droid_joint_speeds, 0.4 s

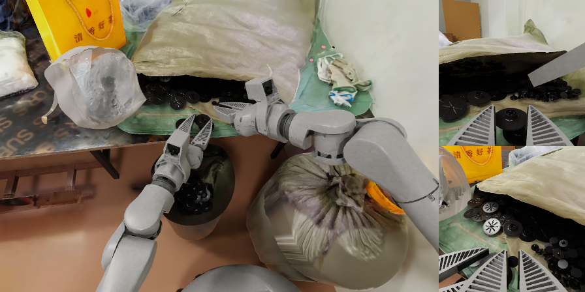R joints -9 -15 -41 -76 44 -46 -4, 744 63 86, 66 48 -58, 53 -84 -9, 15. L joints 36 26 28 -72 -29 -2 -9, 734 116 39, 88 -42 -22, -42 -91 1, 43. Camera 340 158 601, 47 -14 -87, -10 -99 10

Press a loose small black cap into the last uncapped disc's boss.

[0.01, 0.03, -0.02, 0.02, 0.00, 0.01, 0.01, 0.91, -0.08, 0.00, 0.01, 0.10, 0.02, -0.01, -0.25, 0.73]
